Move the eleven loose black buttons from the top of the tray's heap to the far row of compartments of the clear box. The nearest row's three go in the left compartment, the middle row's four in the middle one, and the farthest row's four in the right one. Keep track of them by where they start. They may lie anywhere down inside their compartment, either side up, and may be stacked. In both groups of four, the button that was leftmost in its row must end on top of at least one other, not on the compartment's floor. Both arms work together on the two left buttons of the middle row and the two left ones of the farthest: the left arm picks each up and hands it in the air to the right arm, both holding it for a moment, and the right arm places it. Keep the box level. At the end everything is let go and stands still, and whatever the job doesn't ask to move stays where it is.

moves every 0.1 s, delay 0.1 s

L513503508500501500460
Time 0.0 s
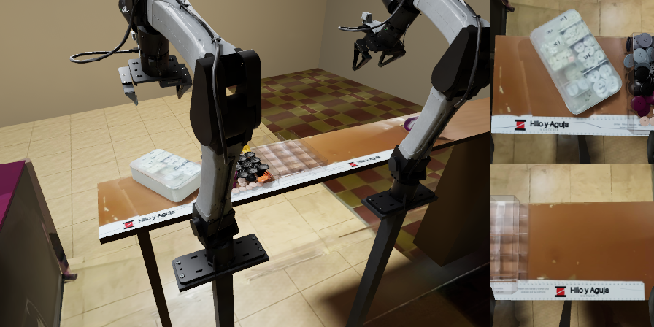C533 R594568490478587544591502541098 L449567424479587544591501542098

L525506515499502500460
L531506519500501500470
L531504519501498500488
L531503518501497500494
L529503518501496500500
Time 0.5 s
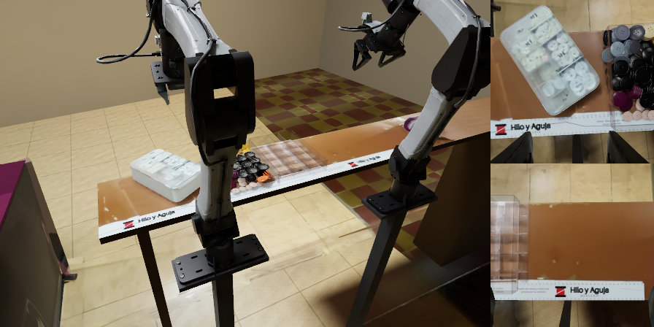C533 R594568490478587544591502541098 L462571432484589542594501534048

L528504520501496501500
L529507522500496500500
L528508521500496500500
L528508522500496500500
L529507522501496500500
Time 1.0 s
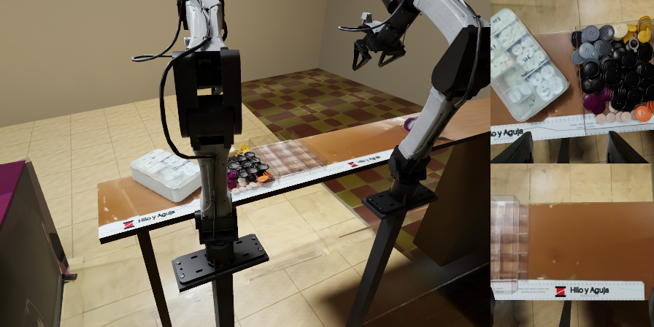C533 R594568490478587544591502541098 L477574440485590542595501531048

L529506523501496500500
L529504523501497500500
L530501525502497501500
L528497525504497500500
L518494519505497500500
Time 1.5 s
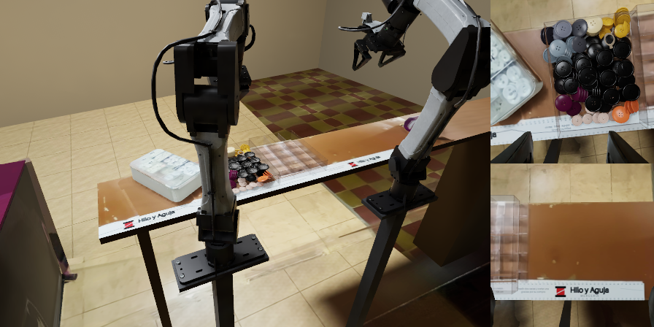C533 R594568490478587544591502541098 L491579448486592537596502528048

L514493517505496500500
L514492517505497500500
L516493517505498500500
L513494515504498500500
L511492514504498500500
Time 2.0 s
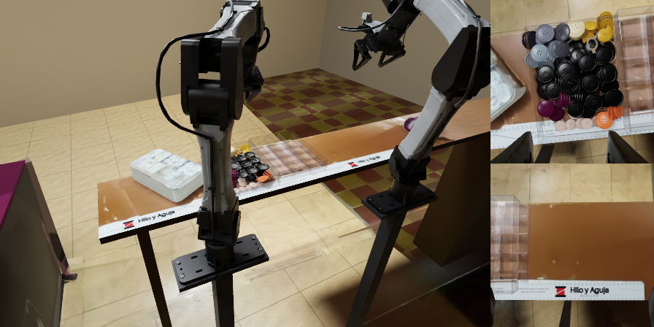C533 R594568490478587544591502541098 L497581452486592537596502529048

L509492513505499500500
L508492511504499500500
L508493510504499500500
L508493511504499500500
L507493510504499501500
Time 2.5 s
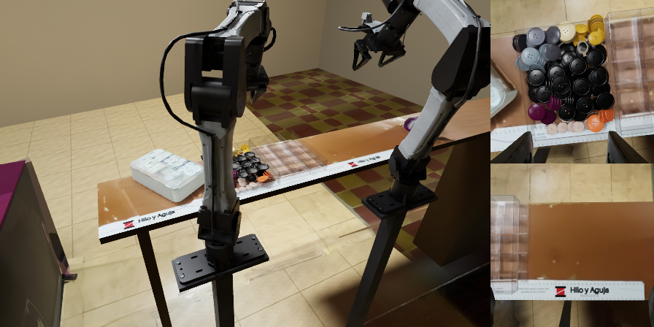C533 R594568490478587544591502541098 L500581454487592538596502529048

L505492510504499500500
L503491508504498500500
L501491507504498500500
L501491507504499500500
L501492506504499501500
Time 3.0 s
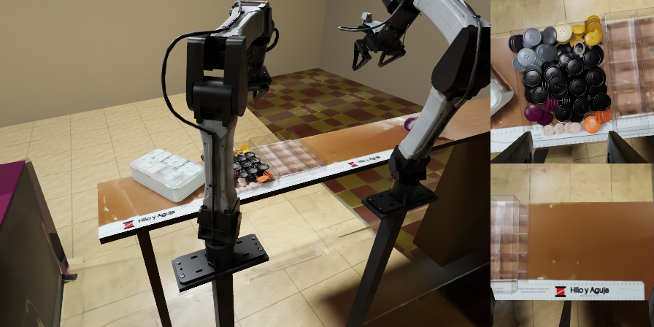C533 R594568490478587544591502541098 L501581455487592538596502529048

L501492506504499501500
L501493505503499500500
L500495504
L500498503
hold
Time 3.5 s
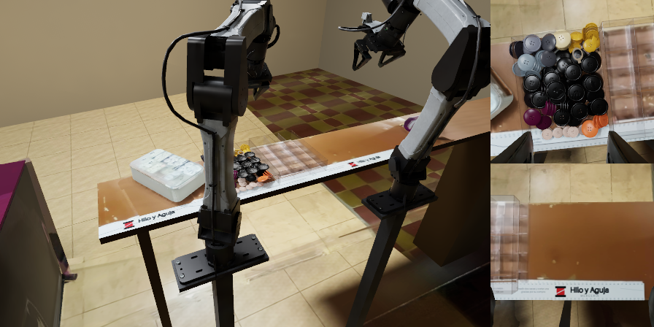C533 R594568490478587544591502541098 L501579456486590540595501530048

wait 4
L499514496497505500500
L498529493494509500500
L498540486490513501500
L496542481489515500500
L496539480490517499500
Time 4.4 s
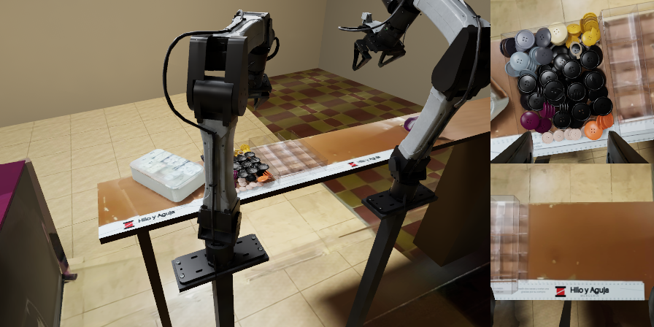C533 R594568490478587544591502541098 L502591457488593536598504522048

L496536480491517499500
L497537480490517498500
L497539480490518498500
L497538480490517498500
L498539480490518498500
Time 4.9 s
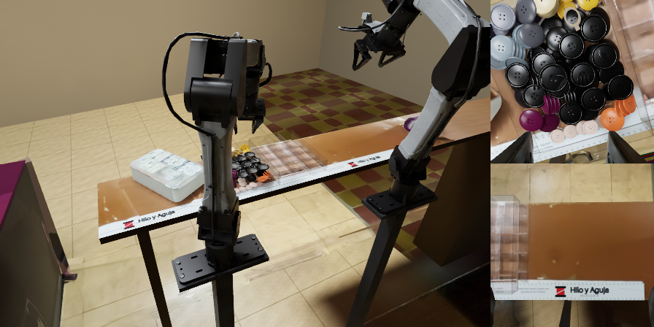C533 R594568490478587544591502541098 L500607452494596526600505503048

L499539482490517498500
L499539483490516498500
L499530485491513498500
L499529486491511498500
L500527489492510498500
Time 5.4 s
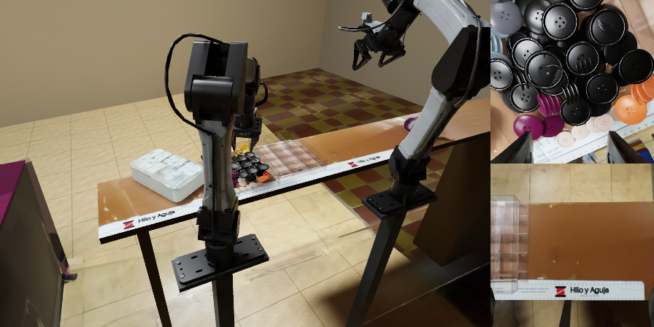C533 R594568490478587544591502541098 L499618449497598519599505487048

L500527489491509498500
L500526488491508499500
L499522488493507498500
L499519489494506498500
L499518488494505498500
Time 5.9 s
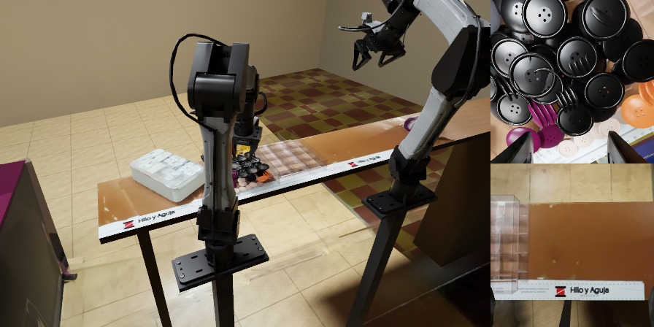C533 R594568490478587544591502541098 L499624449499599514598504479048

L500518489494505498500
L499518488493505498500
L499517489494504498500
L499514489495503498500
L499511489495502498500
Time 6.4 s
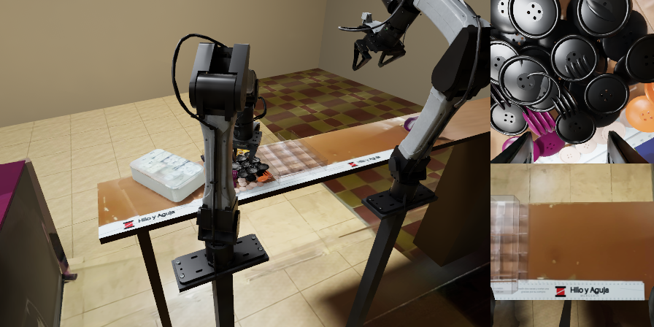C533 R594568490478587544591502541098 L499628449499599512597504475048

L499509489495502498500
L499509489495501498500
L499508489496501498500
L500508489496501498500
L500506491496501498500
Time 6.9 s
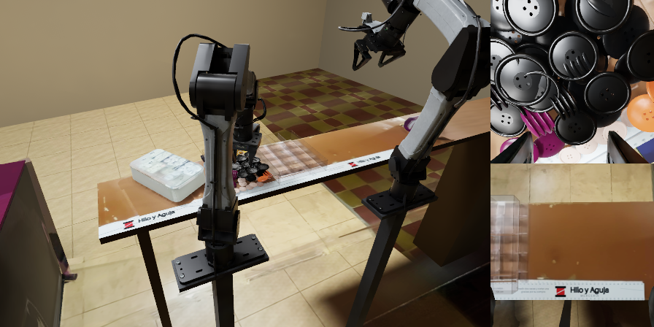C533 R594568490478587544591502541098 L499629448500599510597503474048

L500503495
L500502497
L500502497
L500502497
L500501498
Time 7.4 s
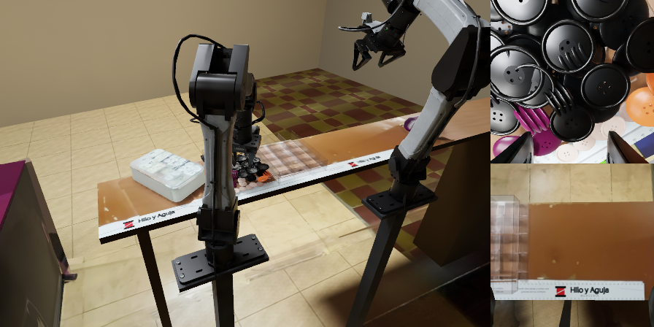C533 R594568490478587544591502541098 L499630447501600508596501473048

hold
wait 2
L499507500498500501500
L499512499496500501500
L499515499495500501500
L499510501
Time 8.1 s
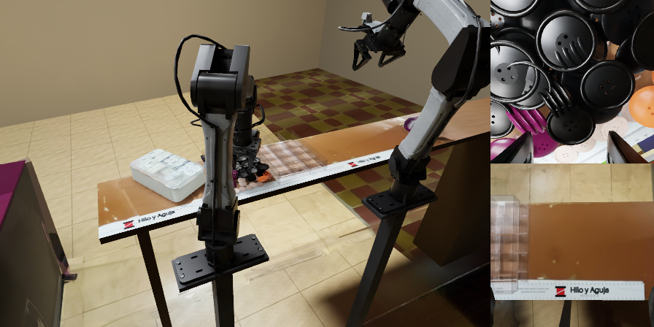C533 R594568490479587544591502541098 L499633445501600503596500473048

L499507501498500501500
L499506501
L499507501499500501500
L499507501498500501500
L499508501
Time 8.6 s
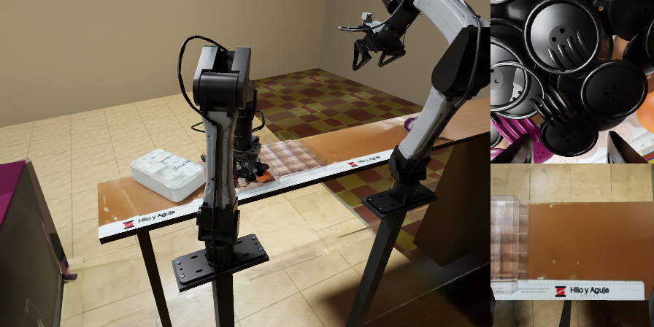C533 R594568490479587544591502541098 L499637444500600499596500473048

L499506502499500501500
L499504502
L499504502
L499504502
L499504502
L499504502
L500503502
L500503502
L500503502
L500503502
L500503502
L500503502
L500503502
L500503502
L500503502500500500480
L500503502500500500480
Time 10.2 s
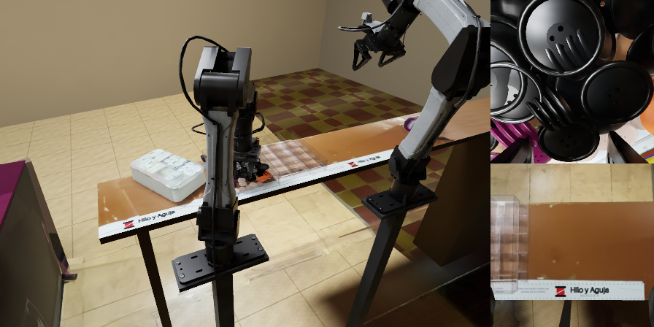C533 R594568490479587544591502541098 L499637444500600498596500473038

L500503501499500500490
L500503501499500500493
L500503501499500500493
L500503501499500500493
L500495503503500500490
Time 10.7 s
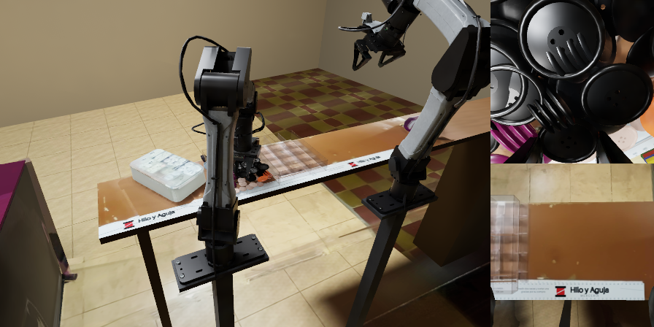C533 R594568490479587544591502541098 L499637445500600498596500473035

L500487506506500499490
L501470509512500498490
L502453513518500497490
L503443521517507498490
L504442529513515499490
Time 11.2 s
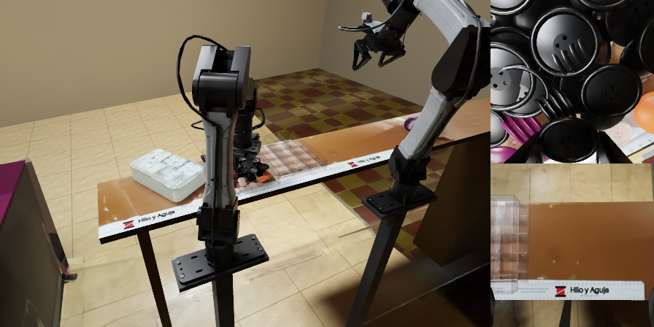C533 R594568490479587544591502541098 L499630447501600506596501472035

L507456541509520500490
L508468548507523501490
L506482534504518501490
L506486533504518501490
L507483538504520501490
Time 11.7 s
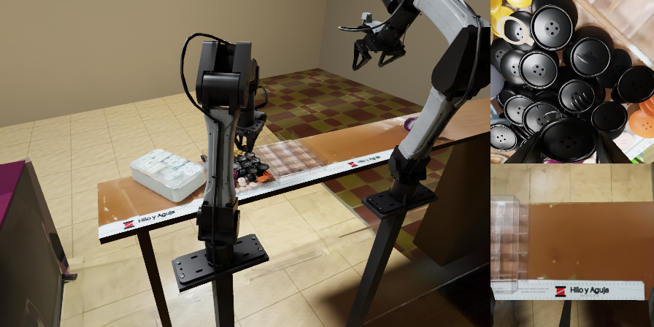C533 R594568490479587544591502541098 L501623460502600508587503451035

L507483535505516501490
L507484535505518501490
L509483538505519501490
L508483534505517500490
L512485534504518501490
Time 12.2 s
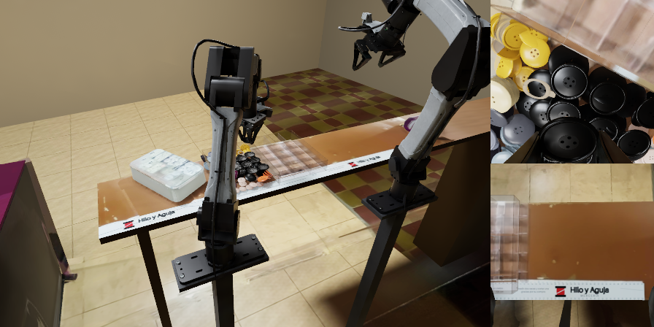C533 R594568490479587544591502541098 L504622475502600509575505434035

L515484536504520501490
L515484533506517500490
L517491527505517500490
L521493522504517501490
L524495524504518501490
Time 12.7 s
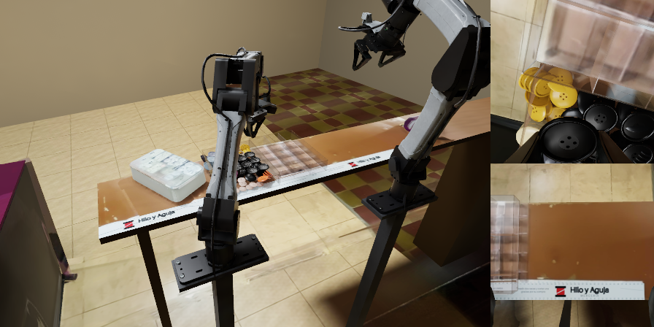C533 R594568490479587544591502541098 L506623487502600508561505421035

L519493515504513500490
L514494512504511500490
L510493509505510500490
L511495509505510500490
L511496508504509500490
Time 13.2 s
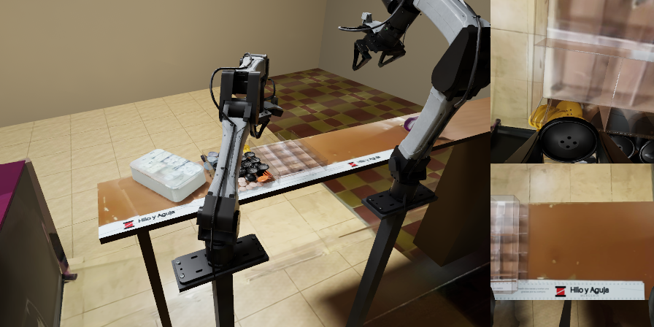C533 R594568490479587544591502541098 L510626491502600508550506413035

L511498506503508500490
L511496507503507500490
L511493507504507500490
L512492507504507500490
L511491505503506500490
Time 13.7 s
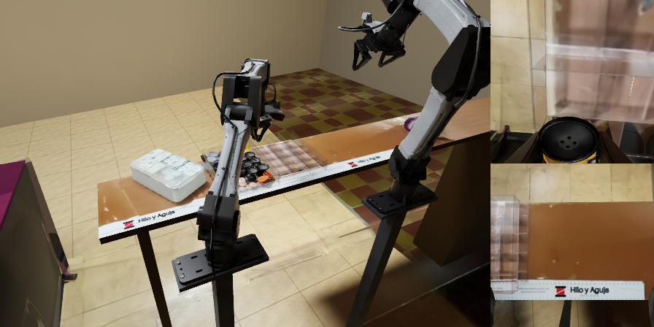C533 R594568490479587544591502541098 L511631493502600507543505410035

L510489504504504500490
L508487503504503500490
L507486501503502500490
L507486501503502500490
L507485501503502500490
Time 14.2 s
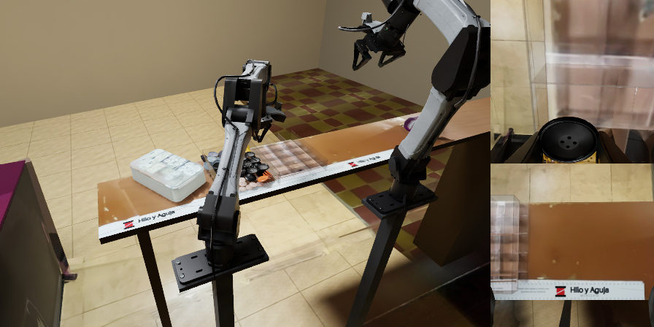C533 R594568490479587544591502541098 L512631494502600507541506409035

L506487502503502500490
L503490502503501499490
L501493502
L499495499
L499494499
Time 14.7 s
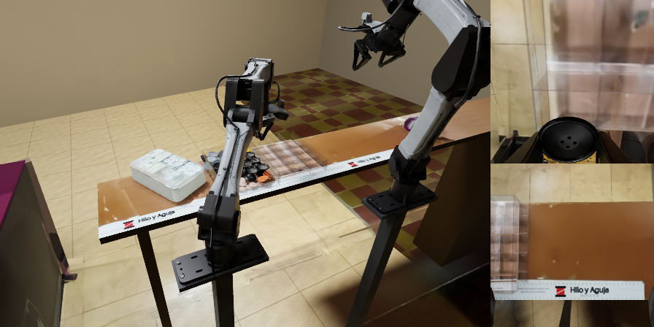C533 R594568490479587544591502541098 L514630494502600509540507408035

L499494499
L499492501
L499491501
L500493501
L500497501
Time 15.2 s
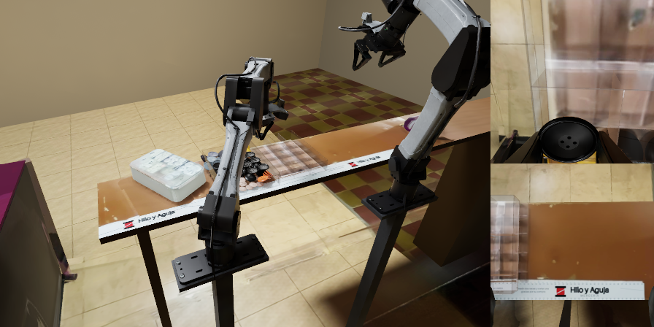C533 R594568490479587544591502541098 L514628494503600510540508409035

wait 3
L500507499498500501490
L500512497497500501490
L500515497496500501490
L499518496495500501490
L499520496495500501490
L499523496495500501490
L499526495494500502490
L499528495493500502490
L499527495493500502490
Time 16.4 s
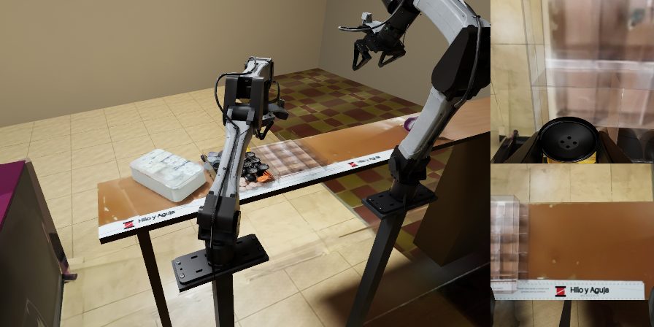C533 R594568490479587544591502541098 L514629493503600509540507408035

L499526496494500502490
L499523497495500501490
L499519497495500501490
L499519496495500501490
L500519498496500501490
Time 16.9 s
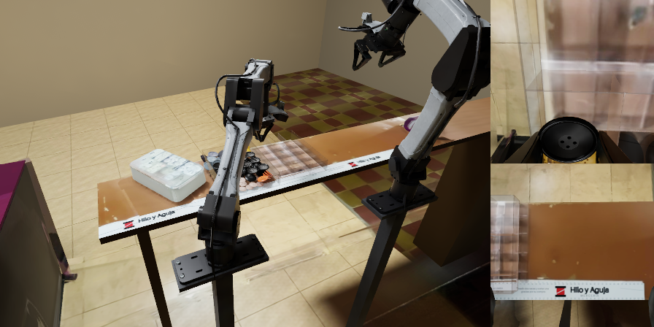C533 R594568490479587544591502541098 L514631493502600507540506408035

L499519497496500501490
L499518497496500501490
L499513497497500501490
L500508498
L500503499
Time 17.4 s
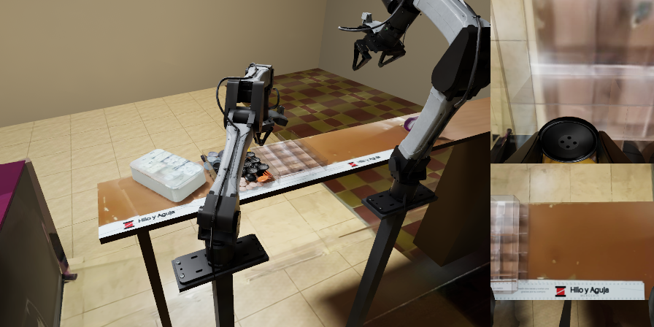C533 R594568490479587544591502541098 L514635492501600504540503408035

hold
hold
L500501499500500500514
L500501499500500500507
hold
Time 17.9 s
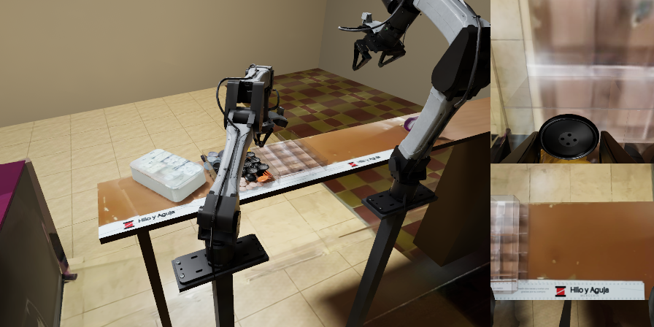C533 R594568490479587544591502541098 L514636492501600503539502408043

L500498500
L500496500
L500496500
L500496500
L500488501502500500500
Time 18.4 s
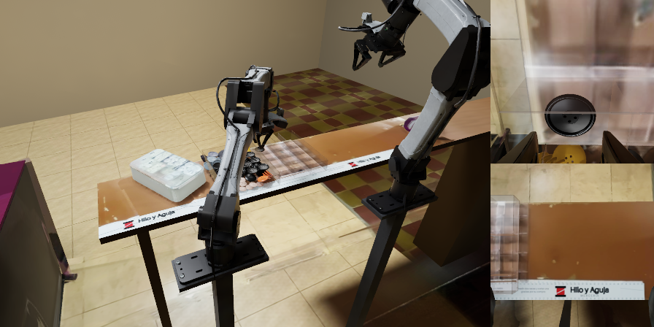C533 R594568490479587544591502541098 L514637492501600503539502408041

L501481503503500499500
L501466505507500498500
L502451509512500497500
L502452494510499498500
L503456478508499498500
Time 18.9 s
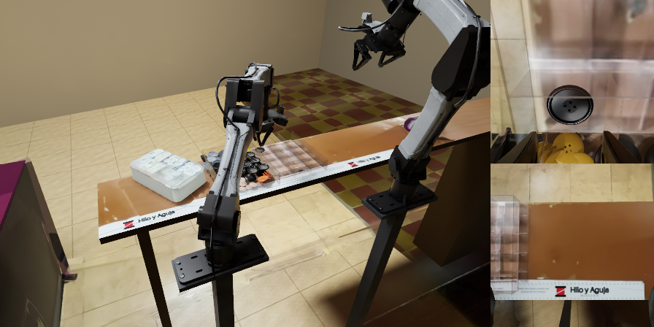C533 R594568490479587544591502541098 L513631491502600506540505408041

L503468478504499499500
L504480473
L504490469501497499500
L503492462499497500500
L504488463501497499500
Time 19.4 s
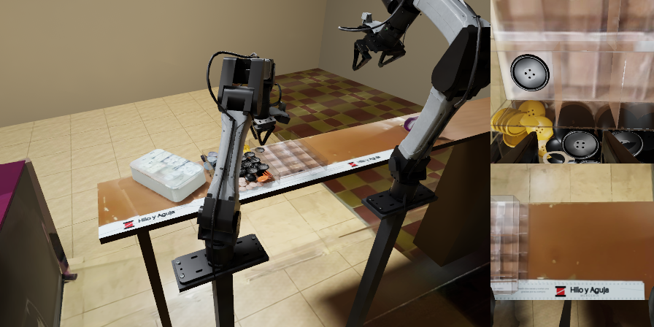C533 R594568490479587544591502541098 L514627477502600505540504408041

L505488465502497499500
L504490466502497499500
L504491477502497499500
L503496484502497499500
L503501490502497499500
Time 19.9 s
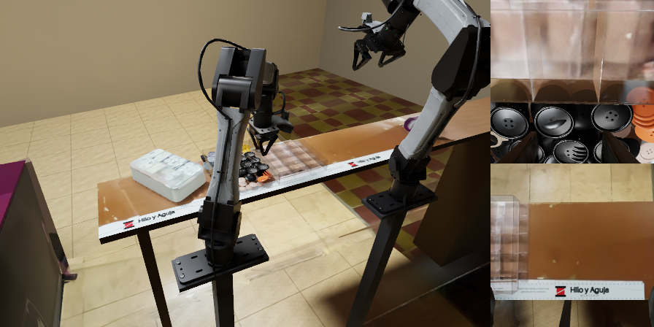C533 R594568490479587544591502541098 L515628464501600503541502409041

L503503490501497499500
L504501492502498499500
L504498495503498499500
L504495497503498499500
L503495498503498499500
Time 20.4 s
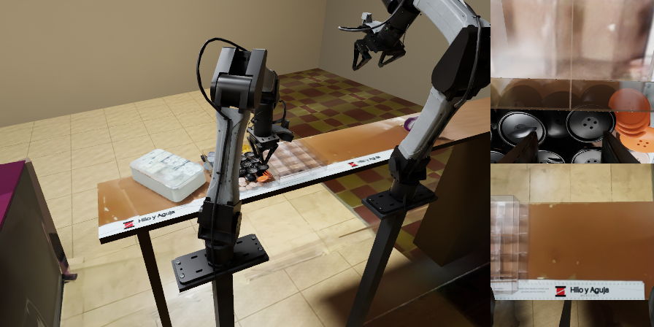C533 R594568490479587544591502541098 L515633459501600501543500410041

L503495499503498499500
L503496498503499499500
L504495499504499499500
L504492501504499499500
L503490503504499499500
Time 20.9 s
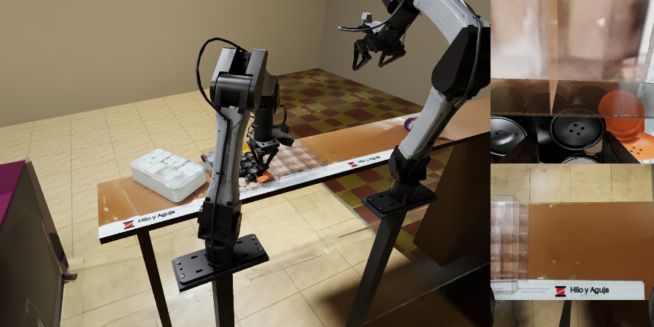C533 R594568490479587544591502541098 L515635456500600500543500410041

L503489505504499499500
L503489505503499499500
L503489505504499499500
L503489505504499499500
L503490505503499499500
L502493504
L501497504
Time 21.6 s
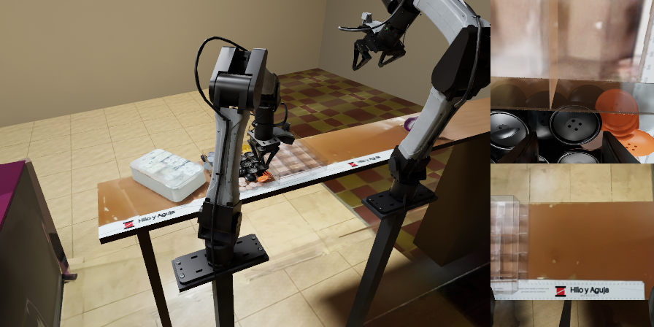C533 R594568490479587544591502541098 L515633456501600502544502410041

L501497504
L501497504
L501498502
hold
hold
